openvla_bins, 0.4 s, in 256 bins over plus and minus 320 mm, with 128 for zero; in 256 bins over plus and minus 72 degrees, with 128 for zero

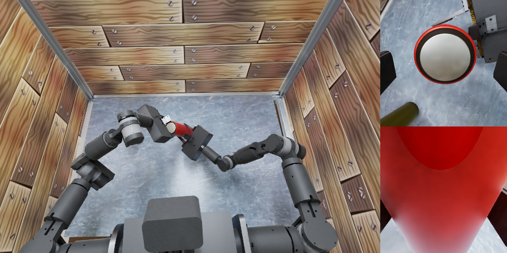R -40 23 1141, -63 -50 60, 54 -83 -12, 65. L -100 3 989, 37 12 92, 50 81 -30, 86. Camera 1117, -1 -49 -87

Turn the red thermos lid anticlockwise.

128 128 128 128 128 128 155 131 129 136 128 128 128 255
